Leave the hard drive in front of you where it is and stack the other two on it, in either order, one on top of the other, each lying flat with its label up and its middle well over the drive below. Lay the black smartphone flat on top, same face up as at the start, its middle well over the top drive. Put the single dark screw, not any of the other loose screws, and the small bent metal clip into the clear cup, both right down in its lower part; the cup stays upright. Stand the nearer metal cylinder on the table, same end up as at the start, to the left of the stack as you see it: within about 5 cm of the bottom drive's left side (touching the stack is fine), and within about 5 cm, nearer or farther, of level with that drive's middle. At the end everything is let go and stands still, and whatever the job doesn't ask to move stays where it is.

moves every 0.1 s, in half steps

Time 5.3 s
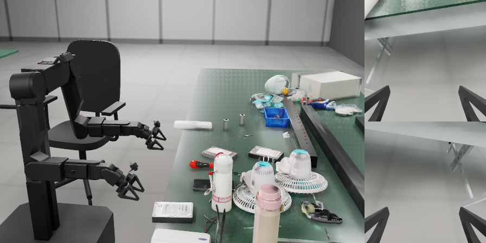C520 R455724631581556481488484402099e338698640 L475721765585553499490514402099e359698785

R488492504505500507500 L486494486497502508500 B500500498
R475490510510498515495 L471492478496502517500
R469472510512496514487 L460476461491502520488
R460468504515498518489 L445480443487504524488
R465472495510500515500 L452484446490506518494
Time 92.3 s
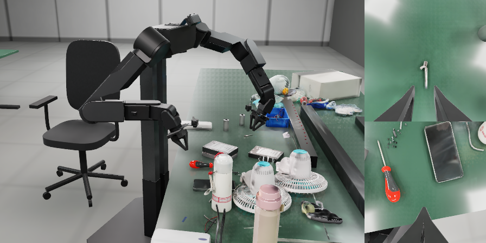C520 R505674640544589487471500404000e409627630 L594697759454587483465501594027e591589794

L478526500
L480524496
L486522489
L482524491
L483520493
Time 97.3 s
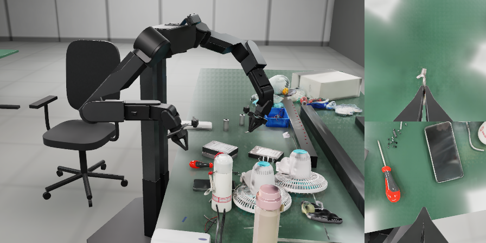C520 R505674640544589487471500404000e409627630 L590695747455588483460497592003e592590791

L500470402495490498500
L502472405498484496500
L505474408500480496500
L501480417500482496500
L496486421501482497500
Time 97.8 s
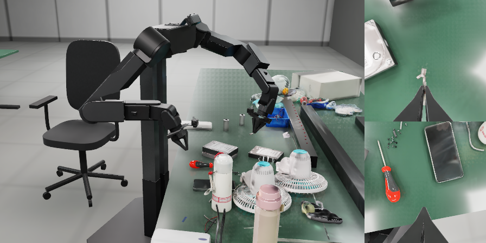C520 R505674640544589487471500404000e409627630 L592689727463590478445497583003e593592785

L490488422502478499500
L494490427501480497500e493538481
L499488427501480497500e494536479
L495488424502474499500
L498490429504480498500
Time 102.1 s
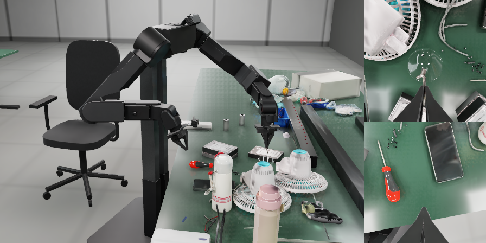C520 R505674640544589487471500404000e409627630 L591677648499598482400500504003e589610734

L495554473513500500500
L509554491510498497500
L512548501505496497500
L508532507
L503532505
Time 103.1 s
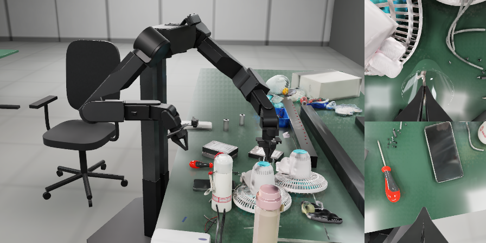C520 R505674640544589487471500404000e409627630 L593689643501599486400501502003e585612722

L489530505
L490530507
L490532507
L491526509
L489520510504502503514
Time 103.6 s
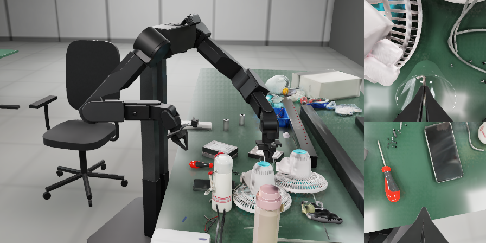C520 R505674640544589487471500404000e409627630 L593693643501599486400501503004e583612721

L490516507503502501511
L492514506503500501507
L489512505
L490512507
L492510506
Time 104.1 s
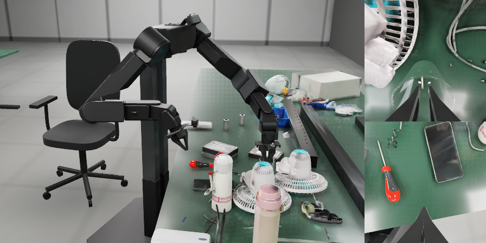C520 R505674640544589487471500404000e409627630 L592694643500599487400501503013e583613720

L495506503
hold
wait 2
L499478503
L501458506
L501434506494500501500
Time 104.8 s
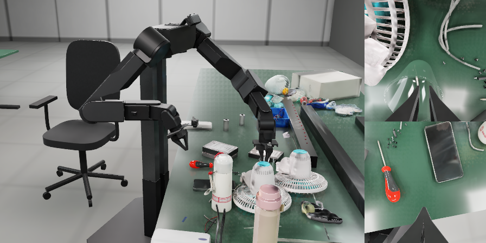C520 R505674640544589487471500404000e409627630 L589692644500599489400501505013e583613721

L514424520494496501500
R520502512502500499500 L531440545489484501500
R539504525504500498500 L536458558484474504500
R542502521504502496500 L525478550489482505500
R546506528507502496500 L513498552492484506500
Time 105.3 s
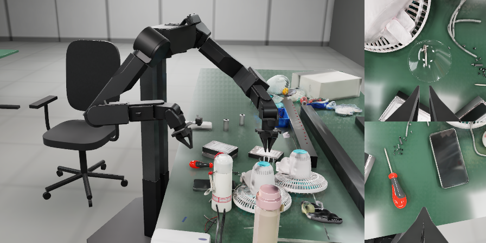C520 R510673643545589488470502405000e414633633 L594682653500598482400498491013e588614738

R552512532507502501500 L511496548489480505500
R573510542510504497500 L515490555488480506500
R573508542510504497500 L525494566489478505500
R566512541511502499500 L524492560489476505500
R568512542510502497500 L518492558489478505500
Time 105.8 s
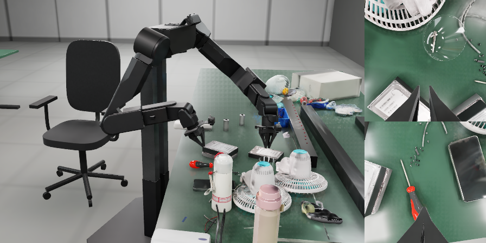C520 R525675652546589494469510406000e428645641 L596682664499596474404492473013e587618753

R545510527 L513492538493486504500
R544510529507502501500 L515492542493486504495
R552512532507502501500 L518490545488480504495
R575508543510502497500 L523492563489478505500
R549506531506500499500 L518496549496486505500
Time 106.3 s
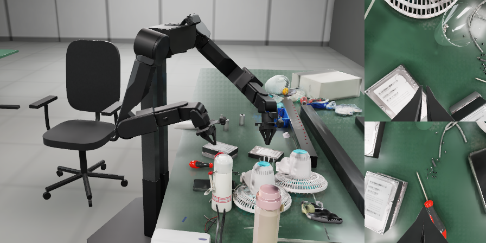C520 R537676659546589498467516407000e440651647 L598682673499594467409486462006e585620764

R545510527504500500500 L519490542495484503500
R553512534507502501500 L520488544488480504500
R572508544509502500500 L521492563488478504500
R549504531 L520496553496484502500
R546508528504502500500 L517490543495486503500e481504546
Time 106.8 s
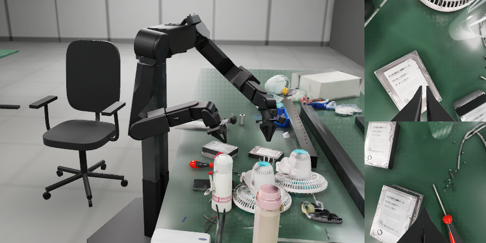C520 R549677666547588502466521408000e454655653 L602682683502592461416480449006e581621776

R553512534507502501500 L519486542488482504500e476506550
R571508547511500499500 L522492561489476505500
R549504531506500499500 L520496553496484502500
R544510529505502502500 L521490546494486501500
R554512536507502501500e559500506 L519488546490482503500
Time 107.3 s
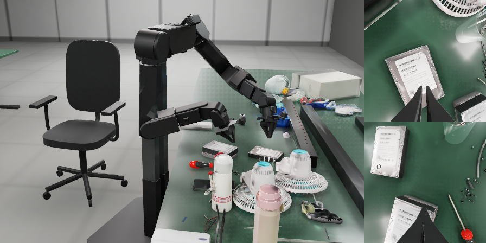C520 R561679673547588507464526411000e465657658 L605681692504589454425472440006e576622785

R573506548510500497500e577498506 L523492564493476504500
R550502528 L518494549496484502500
R543512528505500502500 L515504539496488500494
R555518533508502503500 L517518538492484502494
R571520538510502502500e574490505 L520532557494482505500
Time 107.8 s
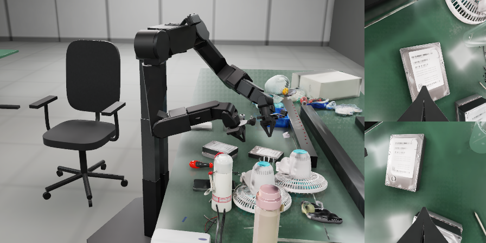C520 R575681681549587512463533413000e478656660 L606684700508585449435465433000e572623792

R552508523e559490484 L518524549499486503500
R540522500 L521520537502492499500
R538534495 L515516517
R533546490501500506500 L515522517
R535530489e538488477 L509520513
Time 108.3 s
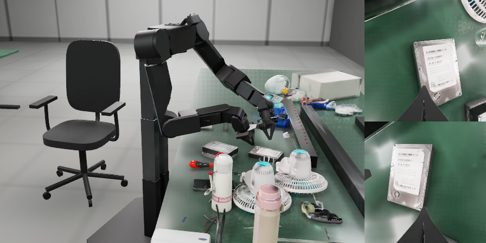C520 R585687682549586514463535414000e488654658 L609689705510585449438465430000e570624795

R531516495e536488478 L506516513
R522514491 L504508509
R510522493 L503502505
R507522492 L504498503
R511516490e517492476 L504498503
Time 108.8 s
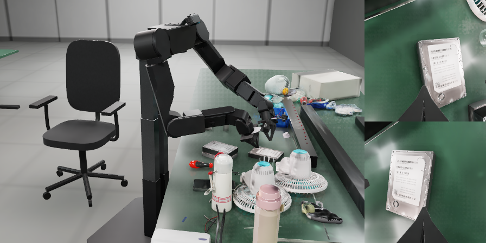C520 R589690682549586515463536414000e493653655 L609691706510585449438465429000e569624795

R513512491e520490472 L504498503e494506501
R512514480494498501500 L504498503e494506501
R504520482
R501516488 L503498496
R501508488 L504498498
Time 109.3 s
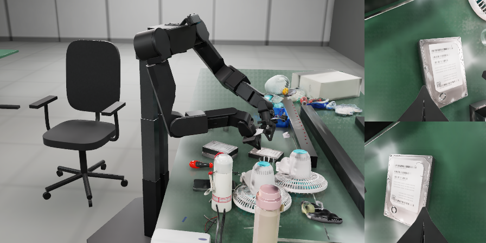C520 R591691680549586514463535414000e496652652 L609691706510586449438466429000e569624795

R502504490 L504496498
R500504491 L504496498
R500504491
R500504491
R500504491
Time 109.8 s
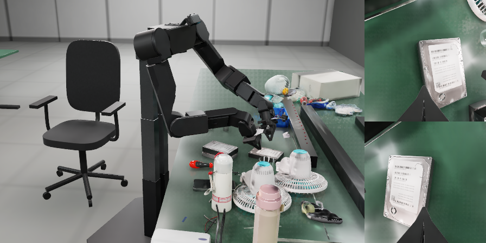C520 R592691680549586514463535414000e496652652 L610691706510585449438465429000e569624795

R499504494
hold
hold
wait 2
R505514497 L501520497500498500500
R509528496 L504540496501496502500
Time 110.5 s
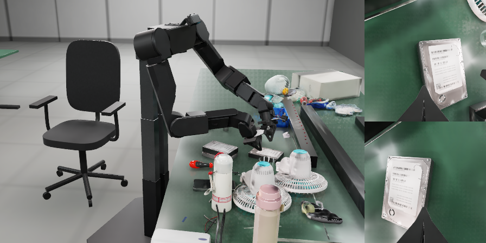C520 R592692680549586514464535413000e496651652 L610692706510585449438465429000e569625794

R508542494 L504556496503494501500
R508542498503500501500 L504558498
R505526502e512494489 L499538503
R504524500e515492486 L498532505
R512522496 L497528504
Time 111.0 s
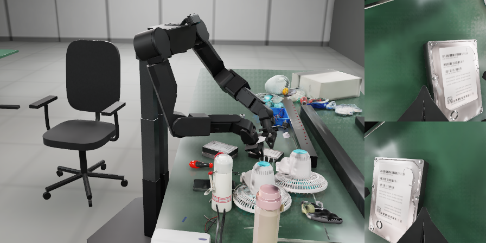C520 R595700678550585515464536414000e498650650 L611701704512585449441465427000e568628789

R503524496 L495526503
R495524503 L496514500
R499518507 L496506502
R502512513e512494496 L495502498
R504502516e515492495 L493502495
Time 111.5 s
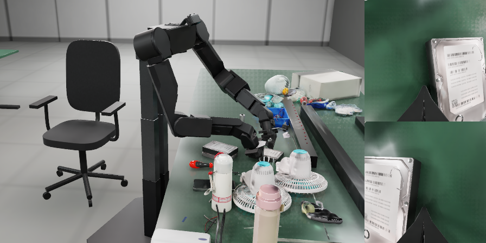C520 R595705678549586515463536414000e500650649 L611703704512585449441465427000e568629788

R507496514 L490500489
R504498512 L489500488
R503500514 L489498488
R505496518 L489496488
R506494517 L488496486
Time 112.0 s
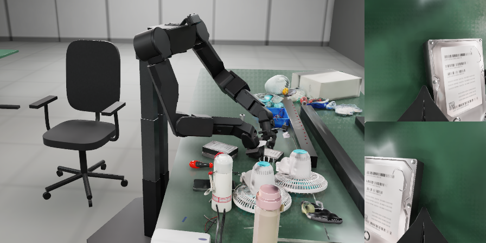C520 R596705678549586514463535414000e502649648 L611703703512586450442465426000e568630787

R510492520e519492497 L488496486
R508492521e517492498 L489498488
R505494515497494499500 L492498493
R502496513 L493498495
R502496513 L492498493
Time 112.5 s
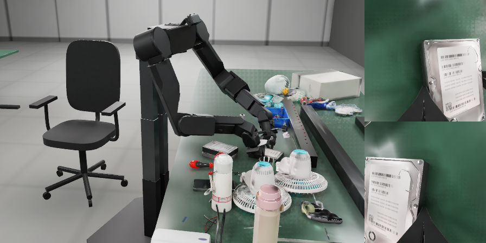C520 R597704680549586514463535414000e504648648 L610703702512586450442465426000e568630787

R504496512 L492498493
R504496512 L493500495
R501498506 L493500495
R500498504 L494500496
R501498506 L494500496
R501498506 L494500496
R501498506 L494500496
R501498506 L494500496
R501498506 L494500496
R501498506 L494500496
R501498506 L494500496
R501498506 L494500496
R501498506 L495500498
R502494508 L493496495
R504490509 L492492493
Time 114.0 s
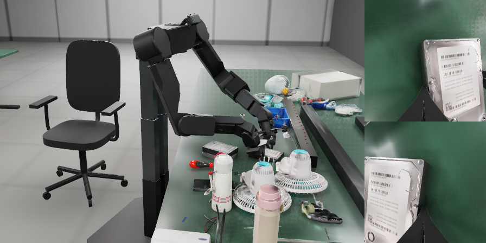C520 R596704679548587513463534413000e504648648 L610703702513586451442466426000e568630787

R505488511 L490490489
R507486514 L492486488
R507482514 L494482487
R507478514e511494490 L496478488
R508472516e510492488 L497476490
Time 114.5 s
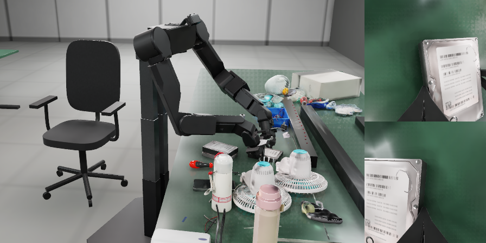C520 R596704679546588511461532414000e505647647 L609702702512587452442467426000e568630787

R509466513504496494500 L500474491
R511460512504498494500 L499470489
R513454513503498492500 L502466490
R514450515503496492500 L504462491
R516446514504496491500 L505460488
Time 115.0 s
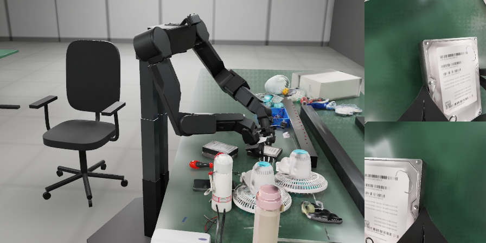C520 R595701679545589512460531414000e505647646 L608698702511588453441468426000e568629789

R517440512504496489500e511490481 L507452487493500499500
R519434511504496489500e514488479 L507448487493500499500
R521428512502496490500 L509444487493500499500
R522426513504498489500 L511440486495498498500
R519426515503496487500 L509440487494500496500
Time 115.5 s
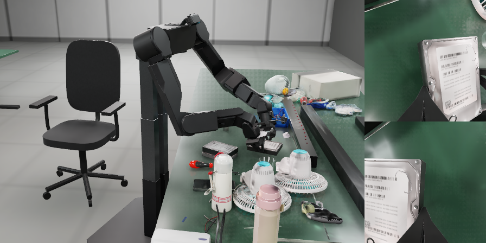C520 R595694679544589512460531414000e506645642 L607691702511588454442468425000e569627791

R515428512504496489500 L506440486491502496500
R505432513504496489500 L497442486492500497500
R497432513504496489500 L489444488493500499500
R491444513504496489500e497496481 L484454486492502497500
R492456515504496491500 L483468488493500499500e487506509
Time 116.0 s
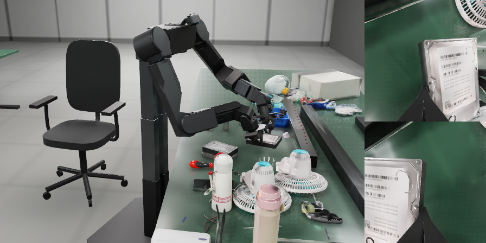C520 R592686679546588511460532414000e506644639 L605682702512587452442467426000e569625794

R493464517504494494500 L482476491e485510505
R496464515503496492500 L482482491
R498466514503496492500 L487484487
R502478513505496493500 L491488487
R504488512505496493500 L495492487
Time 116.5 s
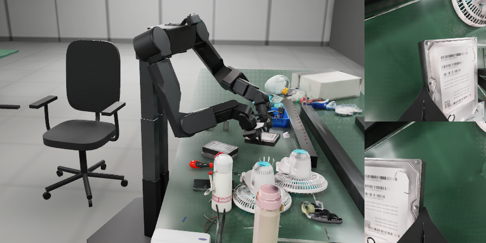C520 R591684679547588511461532413000e505644637 L603680702512587452442467425000e568626794

R504492512504498496500 L497492486
R504488512 L495492487
R504488512 L495492487
R504488512 L495492487
R504488512 L495492487
R504490512 L495494485
R504488512 L493496486
